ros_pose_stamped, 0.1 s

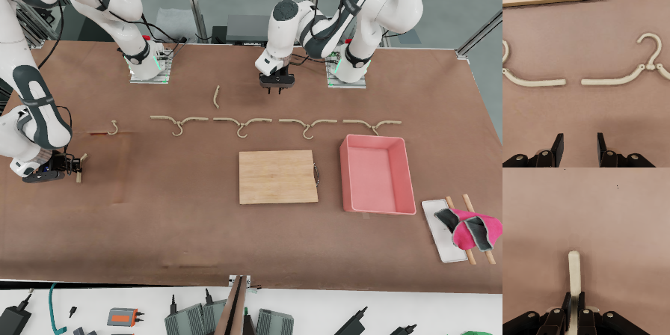R 556 -734 24, 0 0 -100, 18 -98 0, 11. L 228 122 151, 0 0 -100, -3 -100 0, 41. Camera 839 27 932, -32 0 -95, -1 100 0
right_pose: {position: {x: 0.5564, y: -0.7336, z: 0.0244}, orientation: {x: -0.996, y: -0.090, z: -0.001, w: 0.002}}
right_gripper: {position: 0.0115}
left_pose: {position: {x: 0.2276, y: 0.1218, z: 0.1513}, orientation: {x: 1.000, y: -0.017, z: 0.000, w: 0.000}}
left_gripper: {position: 0.0413}

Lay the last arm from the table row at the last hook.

right_pose: {position: {x: 0.5328, y: -0.7340, z: 0.0518}, orientation: {x: -1.000, y: -0.025, z: -0.001, w: -0.001}}
right_gripper: {position: 0.0000}
left_pose: {position: {x: 0.2275, y: 0.1220, z: 0.1514}, orientation: {x: 1.000, y: -0.016, z: 0.001, w: 0.000}}
left_gripper: {position: 0.0417}
